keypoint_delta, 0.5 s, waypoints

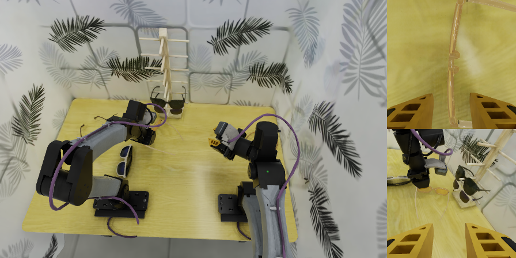R 64 638 361, -77 28 57, 49 -31 82, 27. L -200 817 459, 11 92 38, 94 2 -34, 32. Camera 871, 0 86 52, 100 0 0

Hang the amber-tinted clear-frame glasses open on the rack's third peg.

R500500500498501496502498504 L504522512499500500499500500
